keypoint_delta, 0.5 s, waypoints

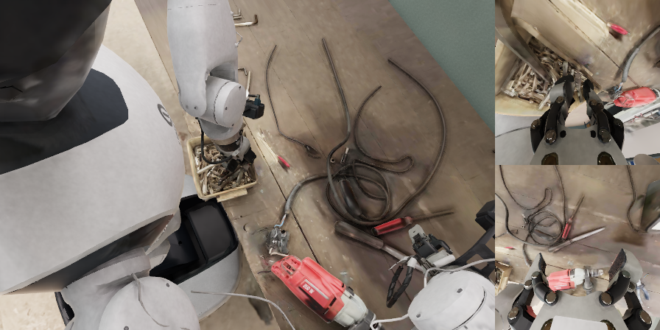R 334 555 30, 44 82 36, 65 -1 -76, 120. L -10 723 252, 21 97 -15, 87 -25 -43, 16. Camera 775, 0 94 33, 100 0 0

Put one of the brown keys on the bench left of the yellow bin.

L501505500496502501504499497
